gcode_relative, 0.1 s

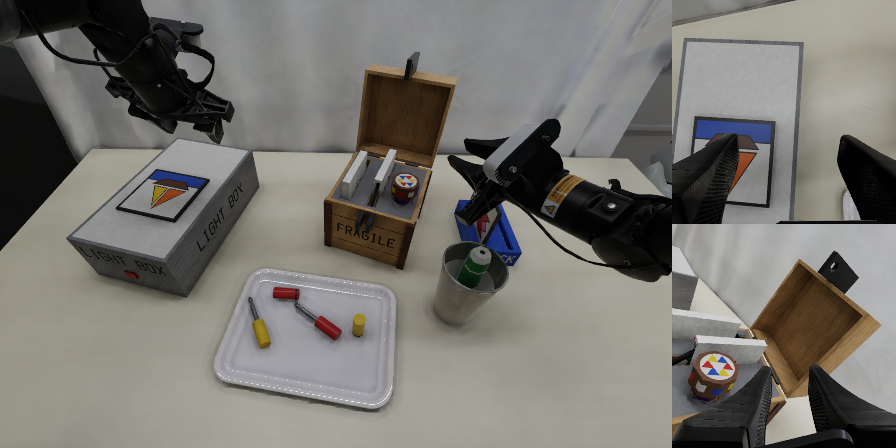R 413 -204 221, 84 52 -17, 53 -69 50, 25. L 459 198 228, 45 0 -89, -19 -98 -10, 69. Camera 20 -22 492, 68 0 -73, 2 -100 1

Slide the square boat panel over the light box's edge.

T1 G91 G1 X0.0 Y0.0 Z0.0 A0.0 B0.0 C0.0 S26.3
T2 G91 G1 X-2.7 Y17.7 Z-9.5 A-1.9 B0.9 C-1.0 S70.0
